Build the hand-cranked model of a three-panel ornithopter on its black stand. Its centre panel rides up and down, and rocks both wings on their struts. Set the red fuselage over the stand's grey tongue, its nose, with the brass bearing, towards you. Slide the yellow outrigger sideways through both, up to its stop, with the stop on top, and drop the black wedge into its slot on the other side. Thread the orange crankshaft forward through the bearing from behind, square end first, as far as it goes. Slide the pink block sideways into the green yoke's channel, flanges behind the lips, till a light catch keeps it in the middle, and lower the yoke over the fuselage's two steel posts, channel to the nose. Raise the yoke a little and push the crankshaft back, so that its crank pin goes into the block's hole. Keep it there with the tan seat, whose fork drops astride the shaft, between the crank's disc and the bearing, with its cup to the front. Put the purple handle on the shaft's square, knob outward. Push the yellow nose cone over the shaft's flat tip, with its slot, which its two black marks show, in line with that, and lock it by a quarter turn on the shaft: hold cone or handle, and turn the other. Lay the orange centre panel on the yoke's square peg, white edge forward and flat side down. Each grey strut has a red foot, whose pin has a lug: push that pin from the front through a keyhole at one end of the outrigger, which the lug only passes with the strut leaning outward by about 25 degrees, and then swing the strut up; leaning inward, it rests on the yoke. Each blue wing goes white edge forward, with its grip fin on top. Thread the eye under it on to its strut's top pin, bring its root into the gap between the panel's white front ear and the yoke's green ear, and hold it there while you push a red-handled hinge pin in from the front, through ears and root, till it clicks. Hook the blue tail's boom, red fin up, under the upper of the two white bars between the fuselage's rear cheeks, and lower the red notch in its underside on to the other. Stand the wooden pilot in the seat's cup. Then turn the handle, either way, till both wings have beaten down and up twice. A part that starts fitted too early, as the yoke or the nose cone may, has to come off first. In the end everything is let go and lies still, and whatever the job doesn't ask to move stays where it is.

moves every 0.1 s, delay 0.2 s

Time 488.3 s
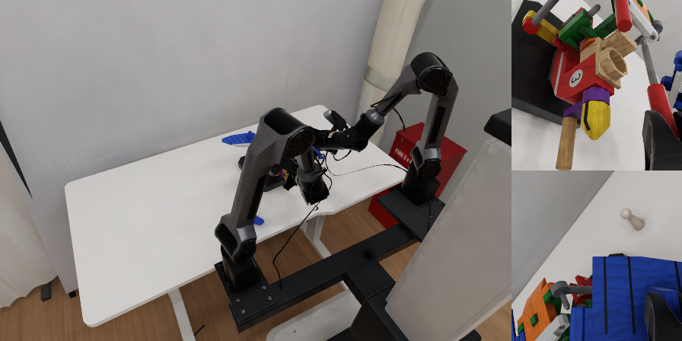C543 R540663476453552572568573491008 L526663443487536593558427536011

R483425530503511530494
R489423529504510530494
R494423528503510529494
R499421526504510529494
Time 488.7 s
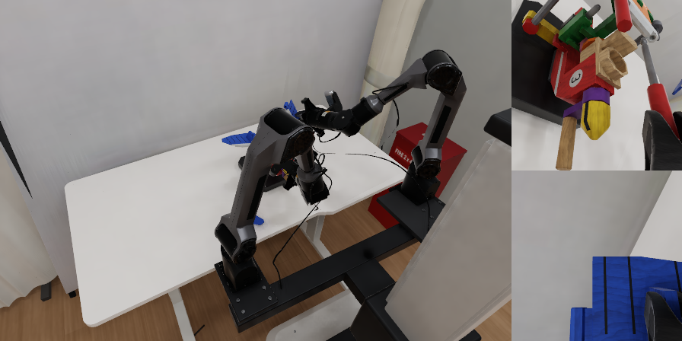C543 R533641485449535579539591485008 L526663443487536593558427536011

R503420525505509528494
R510420524505509528494
R514420522505508528494
R508428514506503524494
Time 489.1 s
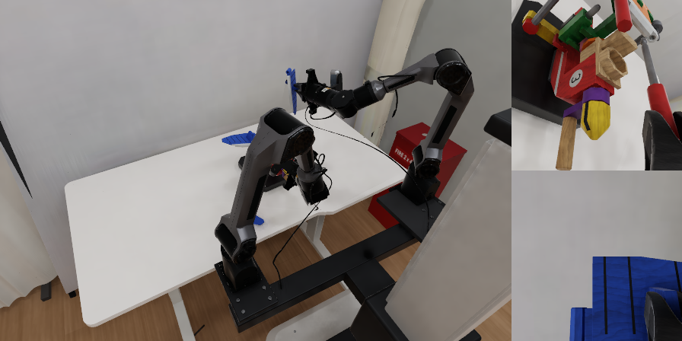C543 R532618494451517585507599485008 L526663443487536593558427536011

R500437506507498519494
R481458489508487509494
R465474476509478500494
R454491463509472493494
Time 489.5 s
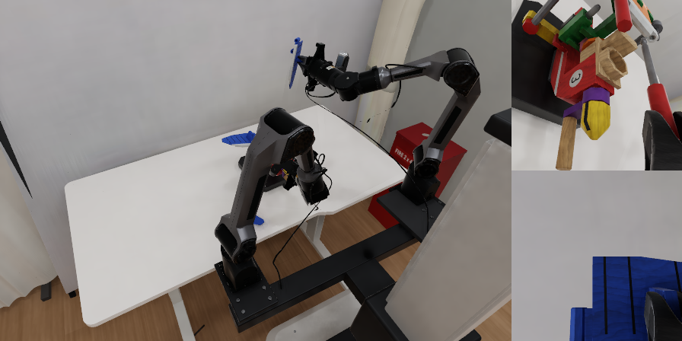C543 R532599498450501586485598490008 L526663443487536593558427536011

R452500457509470489494
R456510454509471486494
R458519451509471483494
R465528451508472480494
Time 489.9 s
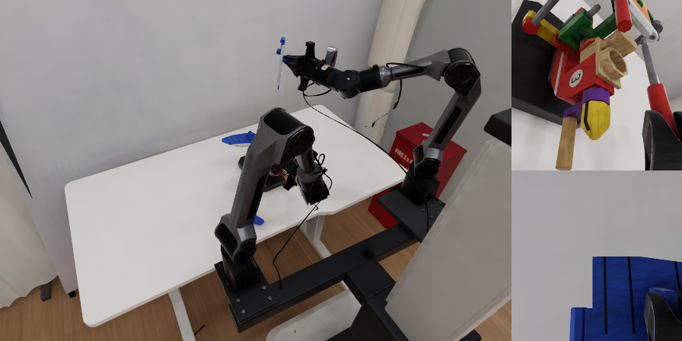C543 R517599486426501567496600494008 L526663443487536593558427536011

R471535452507473478494
R479542454507476476494
R486547457508478475494
R494551462509480473494
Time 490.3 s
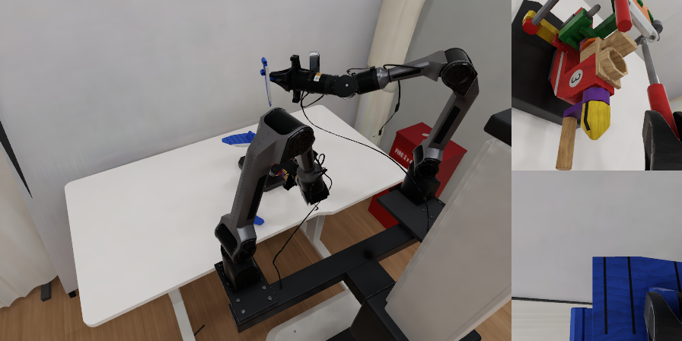C543 R506609471411516543519598503008 L526663443487536593558427536011

R500553467509481472493
R508554473509484471494
R514554479510486470494
R520553487512488469494
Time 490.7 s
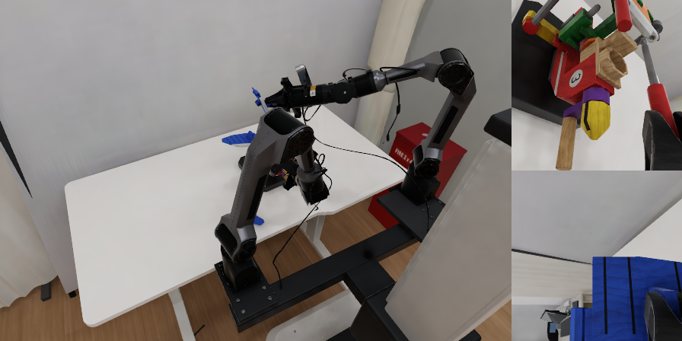C543 R505626460412540526545588516008 L526663443487536593558427536011

R525552493515490469494
R530547503516494470494
R533543510517497471493
R536536518519498471494
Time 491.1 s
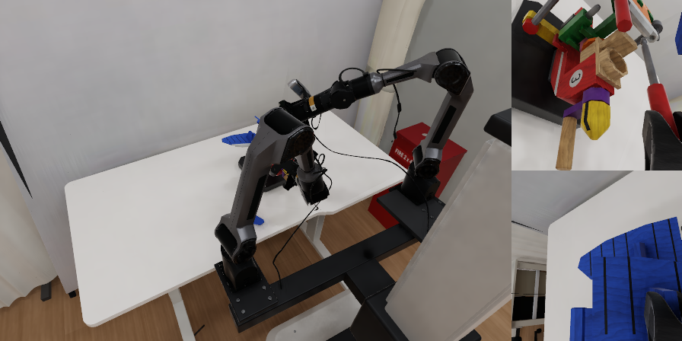C543 R512643457427564522568566533008 L526663443487536593558427536011

R537531522520499472494
R537522528522500474494
R537515531523501475493
R530508527519502481494
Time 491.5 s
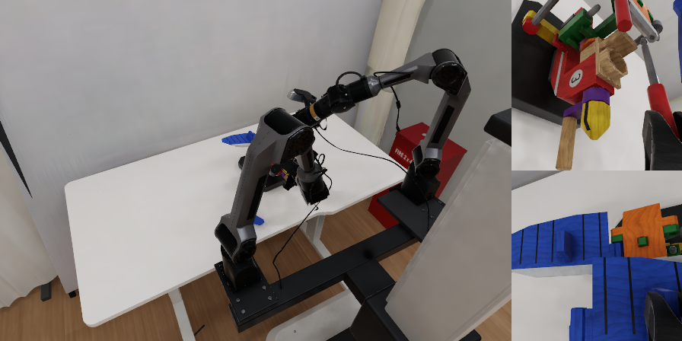C543 R523653464448577536582535544008 L526663443487536593558427536011

R523503522515502486494
R514501513509501492494
R509501506506500495494
R506501502503500497494
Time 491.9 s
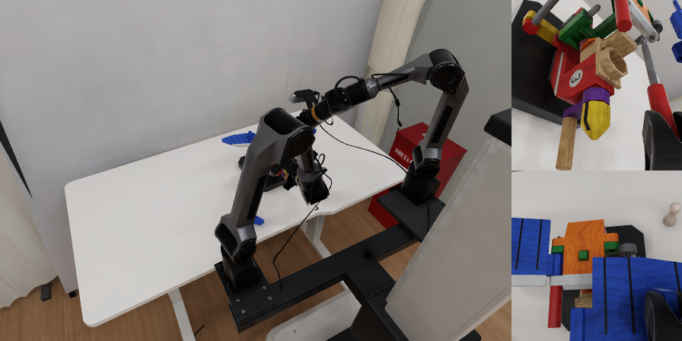C543 R531654471461578549587514547008 L526663443487536593558427536011

R505501501502500497494
R505501501502500498494
R505501501502500498494
R504501501
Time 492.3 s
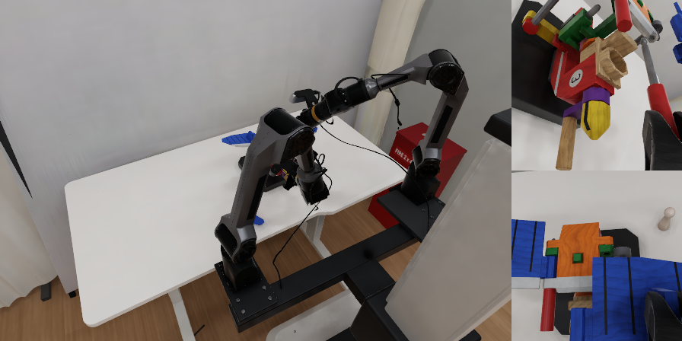C543 R531654472461577550587513548008 L526663443487536593558427536011

R503500501
hold
hold
hold
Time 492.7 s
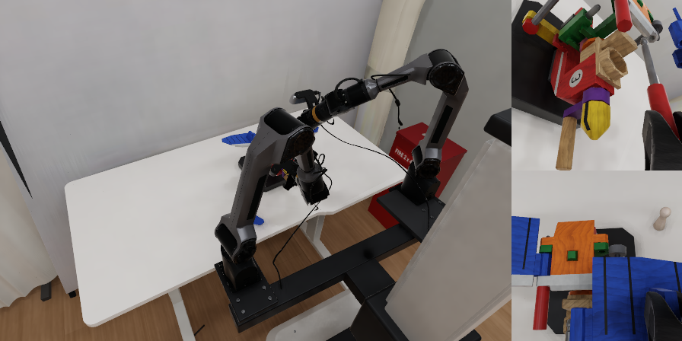C543 R532655472462577551587510548008 L526663443487536593558427536011

hold
R498501505499500502494
R496503509498500504494
R494505511497500505494
R493507510497499505493
R493508508497499504494
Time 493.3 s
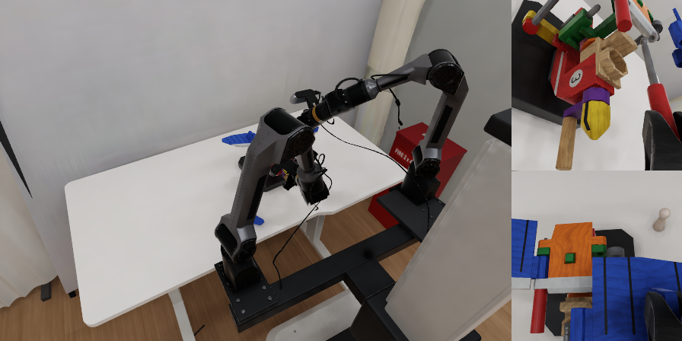C543 R531655474461577551587513548008 L526663443487536593558427536011

R494509507497499504493
R494508507497499504494
R495507505498499503494
R495507504
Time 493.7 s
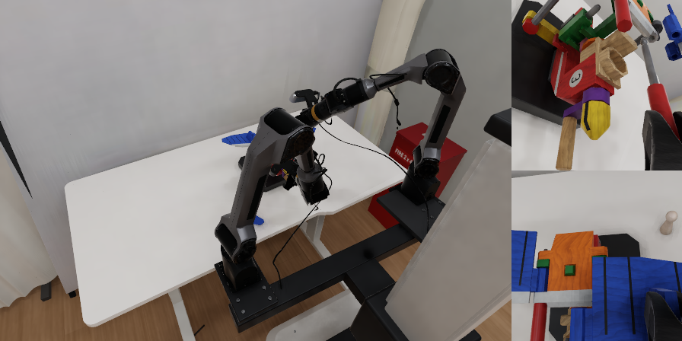C543 R530657476457576548586518548008 L526663443487536593558427536011

R495507503498500502494
R496506503
R496504502
R497503501
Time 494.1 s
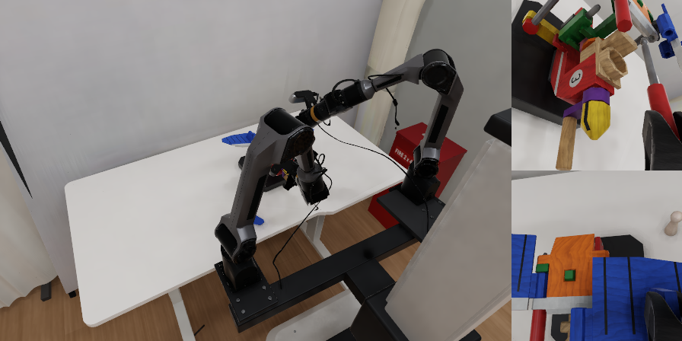C543 R529658477456576548586520547008 L526663443487536593558427536011

R497502501
R497502501
R497502501
R498501501
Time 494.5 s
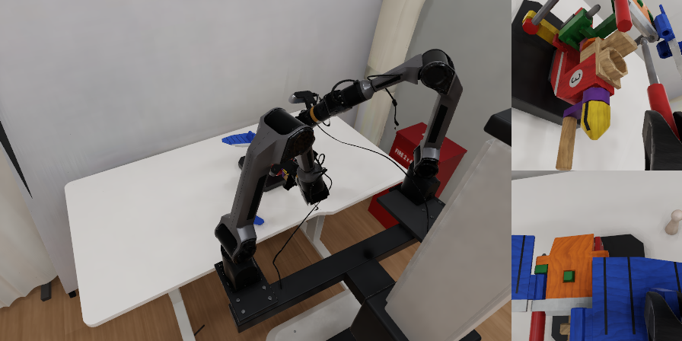C543 R529659477456576547586520547008 L526663443487536593558427536011

hold
hold
hold
hold
